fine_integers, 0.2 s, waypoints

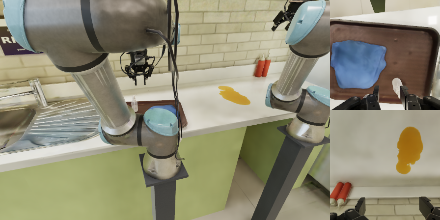R 375 -415 425, 49 1 -87, -2 100 0, 88. L 358 373 211, 17 -2 -99, 10 99 0, 39. Camera -511 495 560, 83 -24 -50, -28 -96 0
37517,-41517,42468,-236,26240,83,8760,35844,37307,21148,1497,29705,-117,3877

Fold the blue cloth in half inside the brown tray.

37516,-41517,42468,-236,26240,83,8760,35103,36310,12105,2218,31141,-55,3316
